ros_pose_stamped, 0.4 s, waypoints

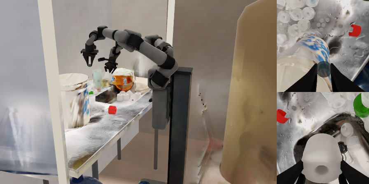R 489 -216 183, 1 58 -81, 74 -55 -38, 44. L 484 100 341, 9 -5 -99, -97 -24 -7, 20. Base. Camera -337 1697 796, 28 -90 -34, -96 -30 0
right_pose: {position: {x: 0.4891, y: -0.2163, z: 0.1832}, orientation: {x: -0.870, y: -0.387, z: -0.128, w: 0.278}}
right_gripper: {position: 0.0443}
left_pose: {position: {x: 0.4845, y: 0.0998, z: 0.3408}, orientation: {x: -0.785, y: 0.617, z: -0.051, w: 0.007}}
left_gripper: {position: 0.0200}
base: {forward: 0.0000, left: 0.0000, turn_left: 0.000}

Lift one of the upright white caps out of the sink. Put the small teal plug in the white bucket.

right_pose: {position: {x: 0.4856, y: -0.1650, z: 0.2109}, orientation: {x: -0.863, y: -0.313, z: -0.170, w: 0.359}}
right_gripper: {position: 0.0318}
left_pose: {position: {x: 0.4968, y: 0.1431, z: 0.3527}, orientation: {x: -0.762, y: 0.643, z: -0.066, w: 0.017}}
left_gripper: {position: 0.0031}
